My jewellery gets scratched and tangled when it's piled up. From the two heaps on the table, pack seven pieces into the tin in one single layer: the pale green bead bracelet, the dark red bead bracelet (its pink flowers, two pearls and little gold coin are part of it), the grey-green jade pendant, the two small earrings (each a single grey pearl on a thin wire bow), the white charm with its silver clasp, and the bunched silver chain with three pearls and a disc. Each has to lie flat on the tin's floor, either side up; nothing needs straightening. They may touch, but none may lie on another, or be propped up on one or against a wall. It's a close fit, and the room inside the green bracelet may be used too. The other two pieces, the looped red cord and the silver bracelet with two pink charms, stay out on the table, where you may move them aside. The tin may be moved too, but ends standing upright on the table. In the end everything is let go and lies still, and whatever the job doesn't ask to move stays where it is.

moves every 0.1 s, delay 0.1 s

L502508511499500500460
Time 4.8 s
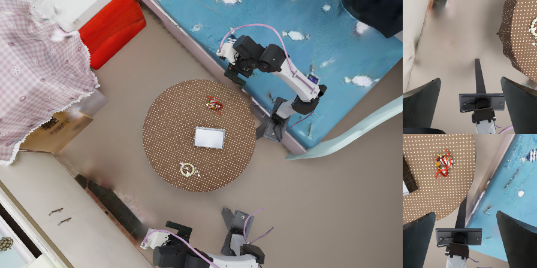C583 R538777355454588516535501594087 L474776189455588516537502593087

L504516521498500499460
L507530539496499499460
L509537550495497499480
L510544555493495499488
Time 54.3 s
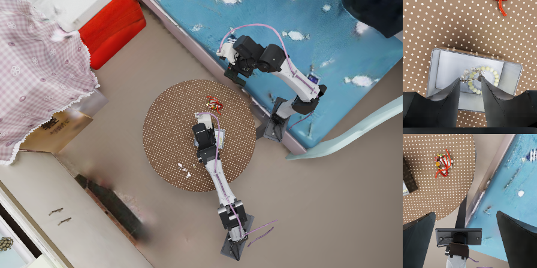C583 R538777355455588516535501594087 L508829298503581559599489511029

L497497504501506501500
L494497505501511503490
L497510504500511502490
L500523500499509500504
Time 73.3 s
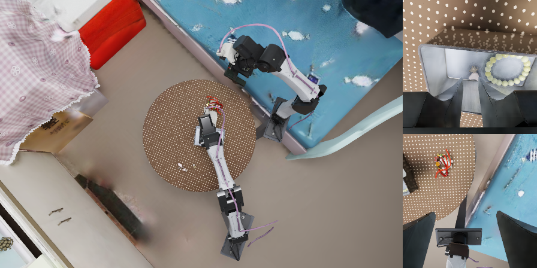C583 R538777355455588516535501594087 L505840293489595528599513495021

L501453511508500504500
L496460499508487502500
L489469484507474501500
L485484463505455497513
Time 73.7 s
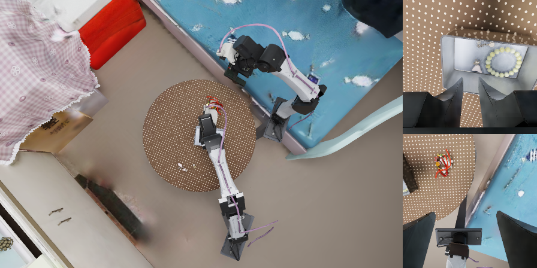C583 R538777355455588516535501594087 L505828294487593535599514501021

L479498449504441495513
L473507440504430494508
L472509439505425495500
L473511442507424497500
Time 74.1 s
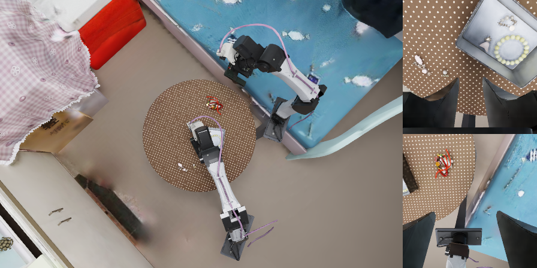C583 R538777355455588516535501594087 L501825277475593527584507553033

L474514444508423499500
L476522452507433501500
L478529460506442503500
L485534476503462503500
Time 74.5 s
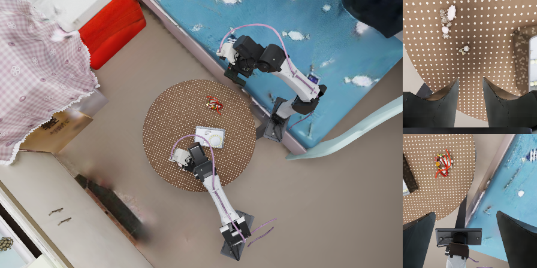C583 R538777355455588516535501594087 L494829259464593510528500596034

L490536487500478503500
L493529494499489503500
L495525494496495502500
L495519493495497501500
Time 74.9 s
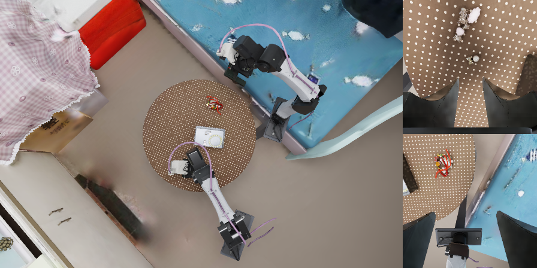C583 R538777355455588516535501594087 L493837256461592506504495600034

L495515494495498502500
L495514494494498501500
L495513493494498501500
L495513493494499501500
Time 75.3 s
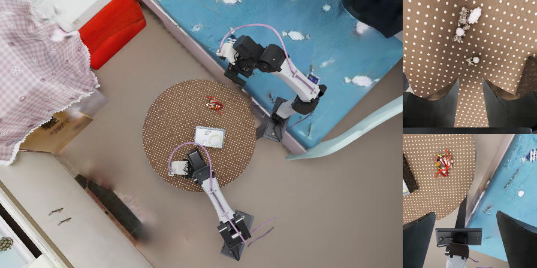C583 R538777355455588516535501594087 L492838256461592507503494600034

L495513493494499501500
L496512494494499501500
L497509496496500501500
L498504498
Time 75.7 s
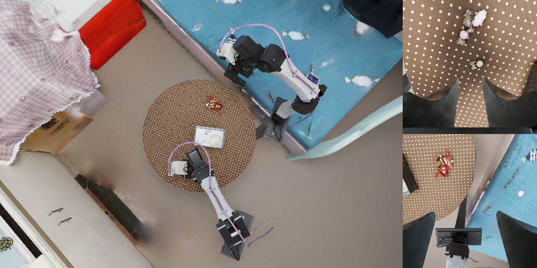C583 R538777355455588516535501594087 L492840255460592503502498600034

hold
hold
hold
hold
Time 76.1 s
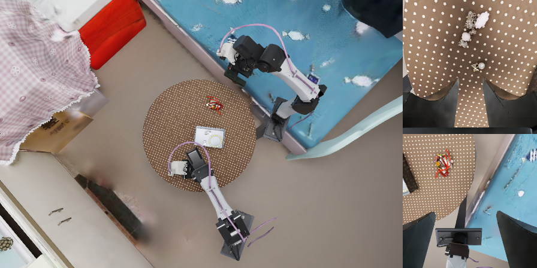C583 R538777355455588516535501594087 L491841255459591502502499600034

L499490506501488500500
L497480512502476500500
L494484519504470501500
L490492524507469504500
L495504515506478503500
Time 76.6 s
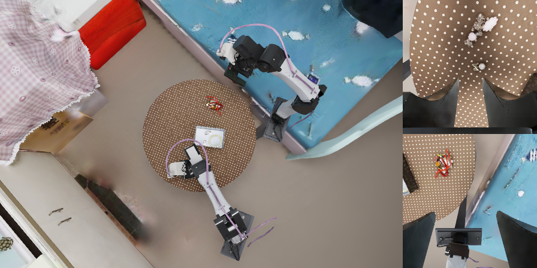C583 R538777355455588516535501594087 L490838255462592490482503598034

L500511509504486502500
L502505507503493501500
L502502505502497501500
L503502504
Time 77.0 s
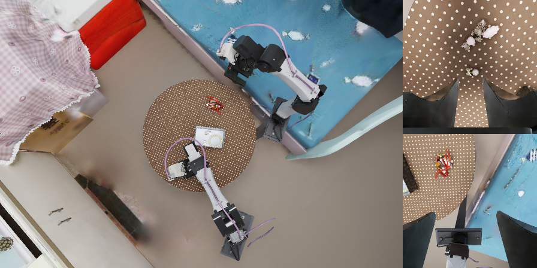C583 R538777355455588516535501594087 L489841256462592487468500595034

L503501504
L504501503
L504501503
L504501503
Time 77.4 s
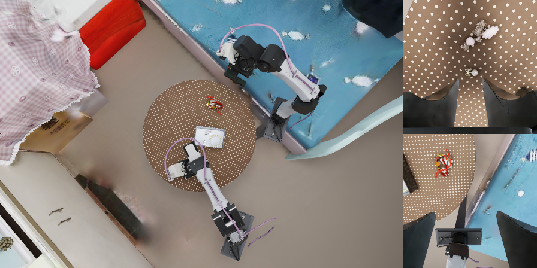C583 R538777355455588516535501594087 L489841257462592487467500594034

L503501502
hold
hold
hold
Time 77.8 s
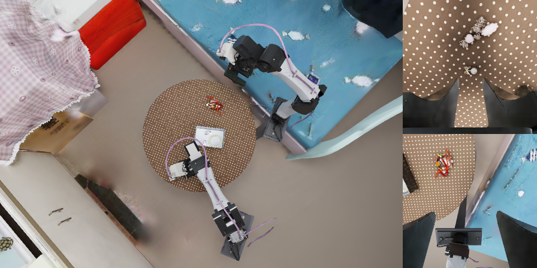C583 R538777355455588516535501594087 L490841257462592487467499594034

hold
L500504500501498500500
L501509500502496500500
L501513500502495500500
L502515500501495500500
L501514500501497500500
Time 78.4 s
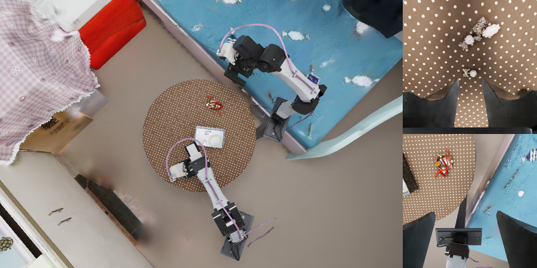C583 R538777355455588516535501594087 L490844257462592488464497593034

L501513500
L501510499
L501508499
L501506499
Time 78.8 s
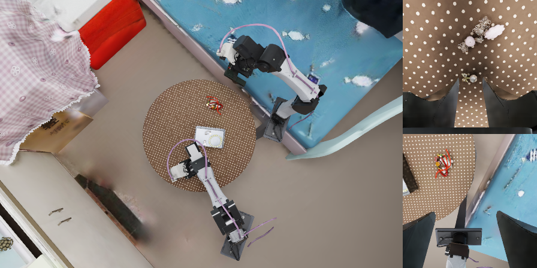C583 R538777355455588516535501594087 L490848258462592488462496592034

L500504500
L500503500
hold
hold
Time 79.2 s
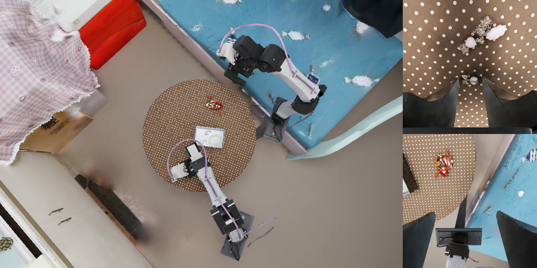C583 R538777355455588516535501594087 L490849257462592488462496592034

hold
L500501500499500500484
L500501500500500500484
L500500500500500500490
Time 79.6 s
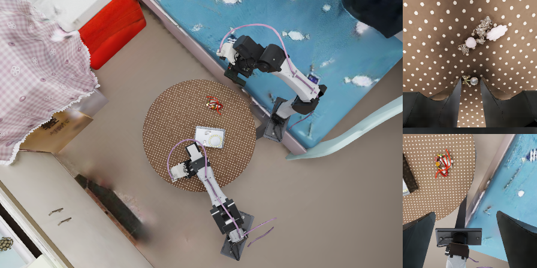C583 R538777355455588516535501594087 L490850257462592487462497592025

hold
hold
hold
L500499500500500500506
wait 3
L499492502502500501500
L498485504504500502500
L498479505506500503500
L497473506507500504500
L496462508510500505500
L496456508512500506500
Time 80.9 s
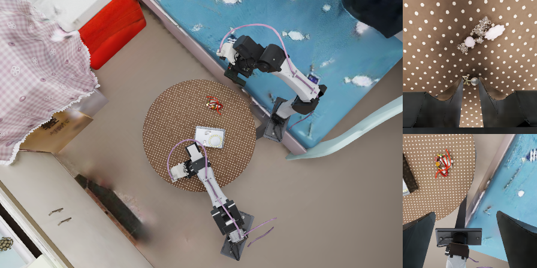C583 R538777355455588516535501594087 L490847258461591489462494592022

L505449519509520508500
L514446528505540509500
L522444536502557512500
L524441538501565513500
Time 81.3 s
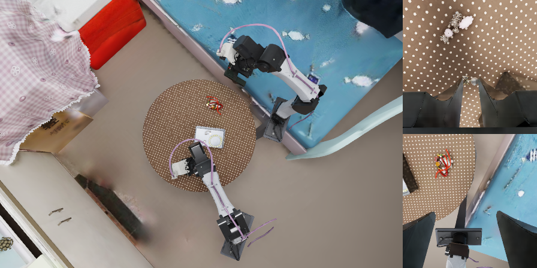C583 R538777355455588516535501594087 L491835265454588506482484597022

L526442539502568514500
L528442540503570514500
L533458546504572513500
L538473550505573512500
